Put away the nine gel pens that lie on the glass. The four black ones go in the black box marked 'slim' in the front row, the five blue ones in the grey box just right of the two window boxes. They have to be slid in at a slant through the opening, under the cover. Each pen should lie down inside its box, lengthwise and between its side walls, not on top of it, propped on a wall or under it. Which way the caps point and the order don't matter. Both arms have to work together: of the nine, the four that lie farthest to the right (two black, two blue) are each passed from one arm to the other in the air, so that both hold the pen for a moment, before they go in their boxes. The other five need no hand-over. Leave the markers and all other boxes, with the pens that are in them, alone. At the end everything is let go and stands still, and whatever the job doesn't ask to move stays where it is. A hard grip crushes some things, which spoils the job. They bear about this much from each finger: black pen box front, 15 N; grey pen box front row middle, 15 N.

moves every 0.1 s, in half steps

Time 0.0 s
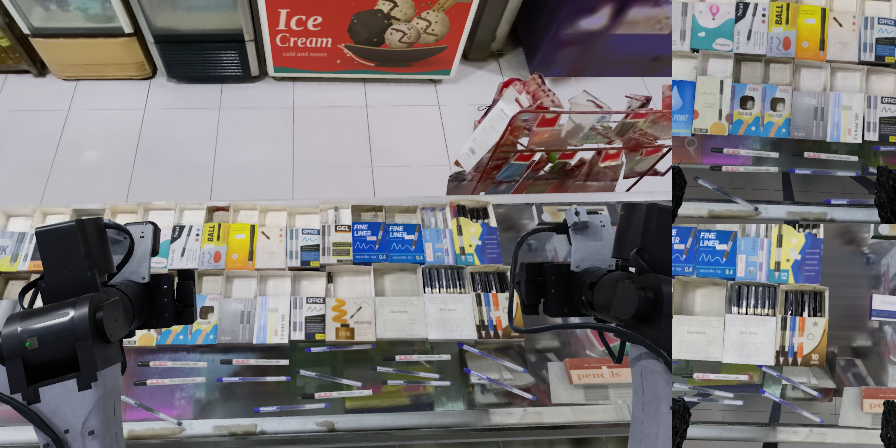C561 R578655313499587549600499504094 L437655309499588548600498507094

R504514494496514502460 L484520491496488500460
R511528487490526501460 L471540484492478500460
R515538481486538503460 L455560475490466497460
R519536479488544501473 L445558473492456500472
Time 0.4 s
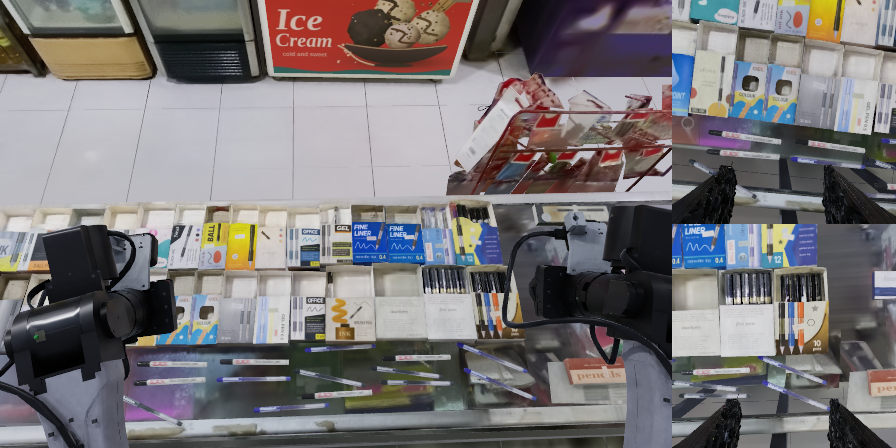C561 R578661311501590543600501494038 L433664306497591540599496516038

R515522483494536500484 L455534481500464502483
R517520481494538500500 L455530483500464502500
R517518481496542500500 L449538481500460500500
R515514483498536500500 L455534481500464500500
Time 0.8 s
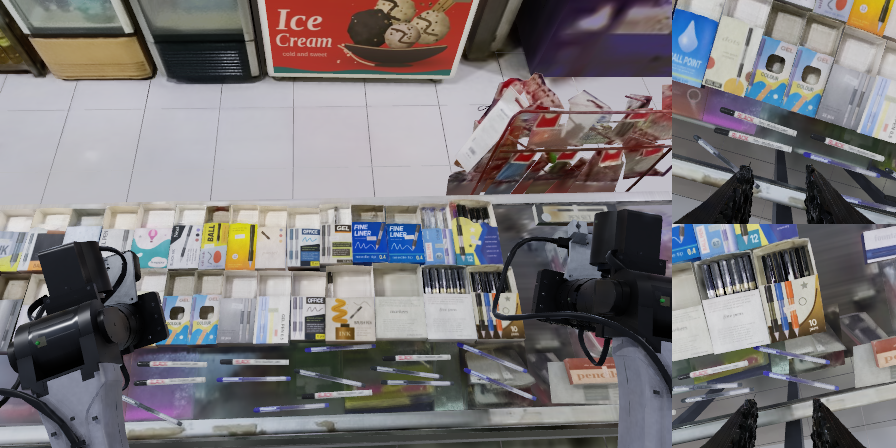C561 R580666308507593535597502477029 L427673302492593534594497533028

R515518481496538502500 L453540481498462500500
R517520481496540502500 L451542481498460500500
R517516481498534500500 L457534482498466500500
R517520481496538502500 L455540479498464500500
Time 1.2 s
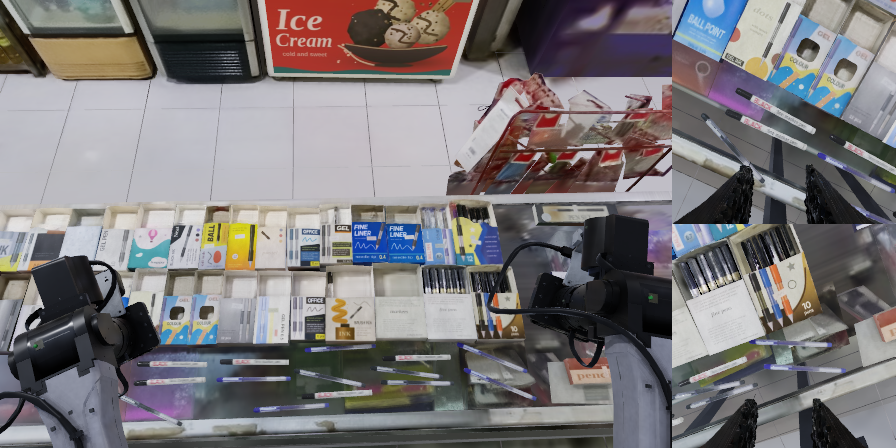C561 R581671306509595529593502462029 L421680299488595529588497548028

R519520479496542502500 L451544481498462498500
R517516481498536502500 L457540482496466498500
R519520479496538502500 L453544481496464498500
R521522477496542504500 L451554481494462496500
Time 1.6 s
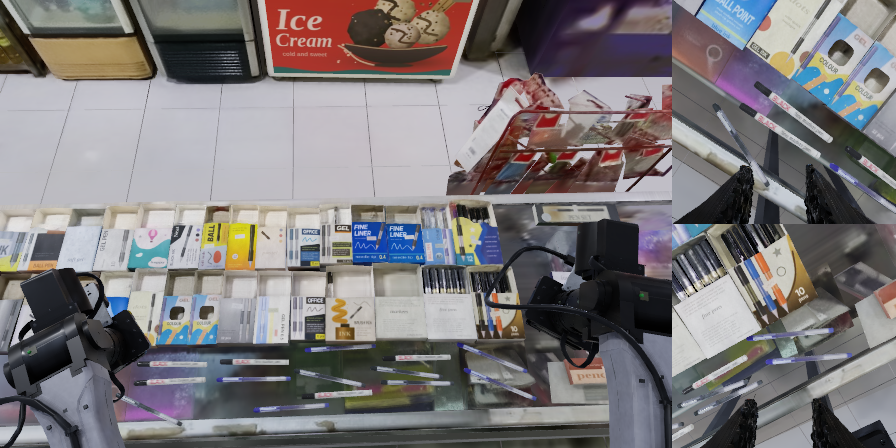C561 R581675304510597523586503449029 L415687295486596524579496561028

R521518479496536502500 L457550482494466496500
R523520477496540502500 L455554479492464496500
R523524477496542504500 L451556481494462496500
R521520479496536502500 L457548482494466496500
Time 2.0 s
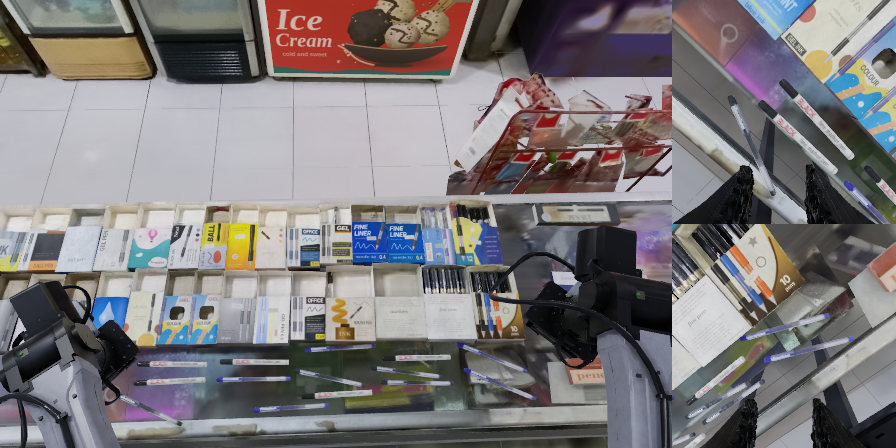C561 R582680301510598517576504435029 L409696292486598517567496574028

R521522477496538504500 L455554477494464494500
R519524479498542506500 L453558477494460494500
R517522479498536506500 L461550480494466494500
R515520479498536506500 L461558480494466494500
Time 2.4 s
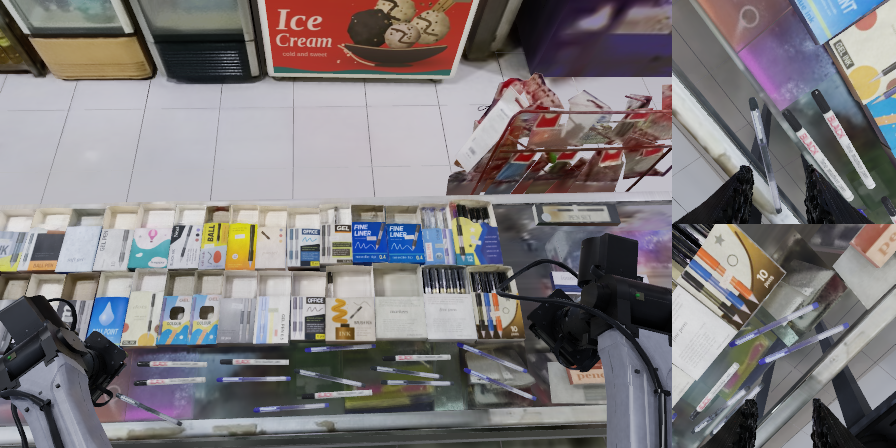C561 R585684298510599512564503423029 L403704289488599512554496584028

R513520481500538508500 L459562478494466494500
R511520479500536508500 L461562476494468494500
R509524478499538512500 L471572480496474494500
R507524478499540514500 L479578489498480498500
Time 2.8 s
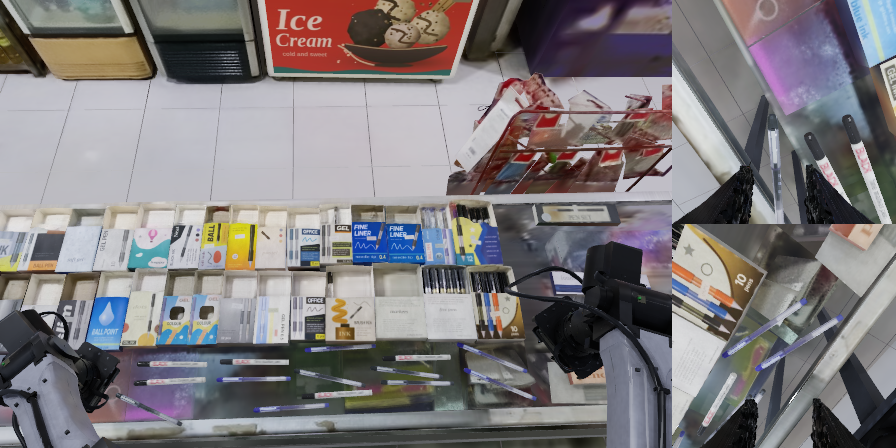C561 R587689296508599508551503414029 L399714286491599508542496591028

R505520480501534512500 L484568491498484500500
R503524480501538514500 L486562495500488500500
R503528478501542514500 L486556499502492502500
R507532476501548516500 L490542497500494502500
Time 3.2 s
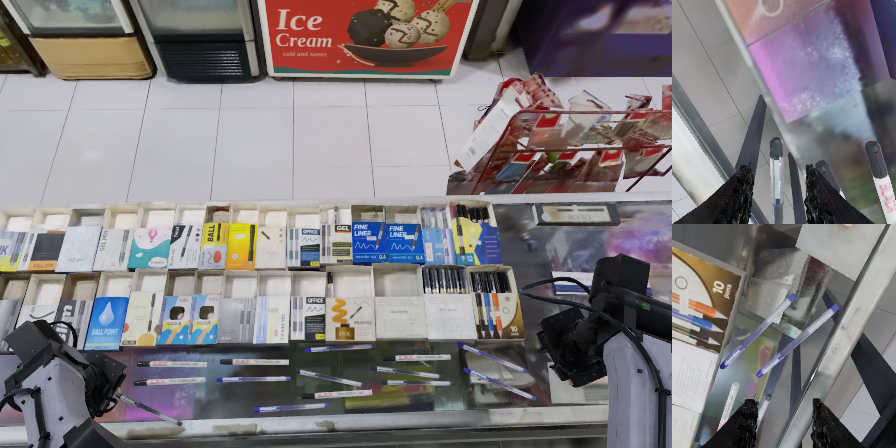C561 R588694293504600505534504406029 L398724285491599508539496592028

R507534476501550518500 L492526496
R507534476505550518500 L492510496
R505534478505550518500 L496506494
R505534478507550518500 L499506490498494500500
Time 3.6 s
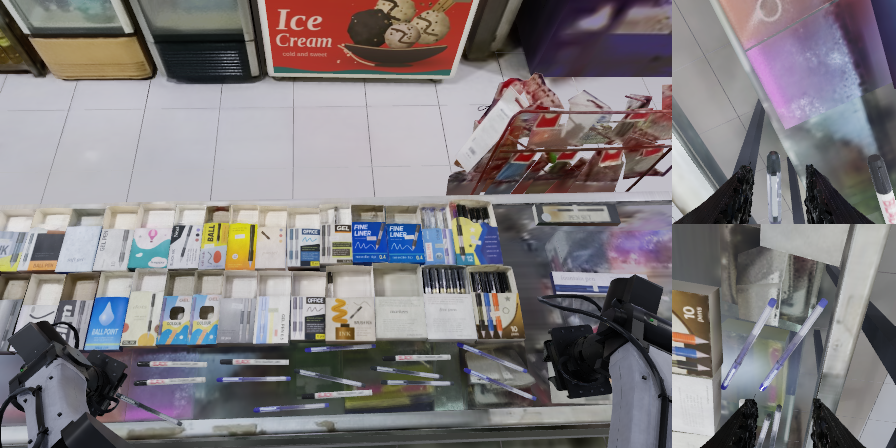C561 R590701290497600505510505401029 L397726286490599509539496592028

R505532482507550518500 L501508490496494498500
R505534482509550519500 L501508488496494498500
R505534484509550519500 L503508488496494498500
R505542484511550519500 L503508488496494498500
